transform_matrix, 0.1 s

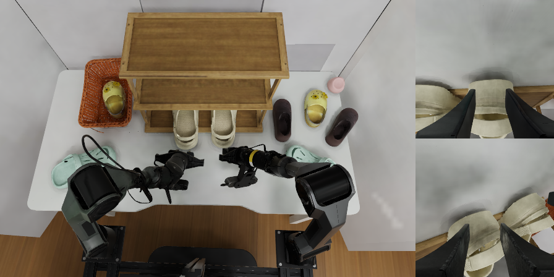R 307 -86 62, 44 54 -72, -27 84 46, 34. L 293 77 60, 60 -6 -80, 9 100 -1, 36. Camera -25 -31 1021, 37 2 -93, 4 -100 -1
right matrix: -0.853 -0.273 0.445 0.307 0.011 0.843 0.537 -0.086 -0.522 0.463 -0.716 0.062; gripper: 0.034
left matrix: -0.797 0.093 0.597 0.293 0.068 0.996 -0.064 0.077 -0.600 -0.010 -0.800 0.060; gripper: 0.036

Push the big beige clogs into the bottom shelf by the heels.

right matrix: -0.871 -0.255 0.419 0.300 0.023 0.832 0.554 -0.085 -0.490 0.492 -0.719 0.051
left matrix: -0.812 0.100 0.575 0.288 0.085 0.995 -0.053 0.079 -0.578 0.006 -0.816 0.047
